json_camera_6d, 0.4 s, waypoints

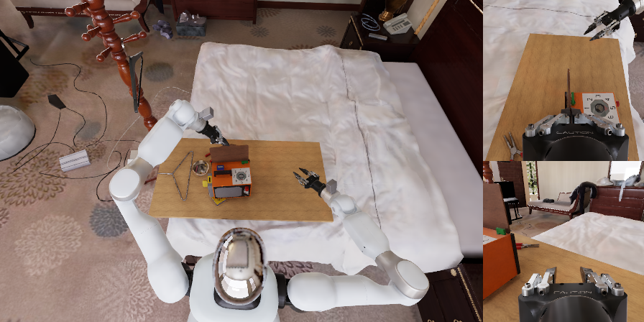R 290 52 1296, -53 -48 70, 83 -46 31, 41. L -65 -78 1206, 58 40 71, 8 84 -54, 4. Camera 1411, 2 -54 -84
{"right": {"position": [0.290, 0.052, 1.296], "rotation": [-0.167, -0.746, -0.644, 0.832, -0.458, 0.314], "gripper": 0.041}, "left": {"position": [-0.065, -0.078, 1.206], "rotation": [0.811, -0.369, -0.454, 0.082, 0.840, -0.536], "gripper": 0.004}}

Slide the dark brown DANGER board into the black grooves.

{"right": {"position": [0.290, 0.052, 1.296], "rotation": [-0.167, -0.747, -0.644, 0.832, -0.457, 0.314], "gripper": 0.040}, "left": {"position": [-0.059, -0.072, 1.217], "rotation": [0.831, -0.356, -0.427, 0.084, 0.840, -0.536], "gripper": 0.000}}
